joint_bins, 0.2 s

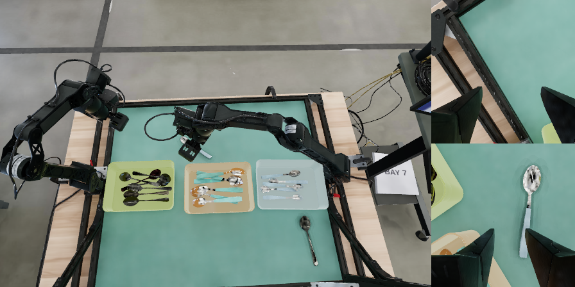R joints -15 141 134 -66 -4 19, 125 68 100, 1 29 -96, 84 -52 -15, 31. L joints 71 77 57 -63 -1 10, 227 388 129, 12 -3 -99, -48 -87 -3, 59. Camera -254 4 988, 40 -2 -92, -5 -100 0

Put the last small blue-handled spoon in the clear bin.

122 130 125 118 128 133 102 128 128 128 128 128 128 191
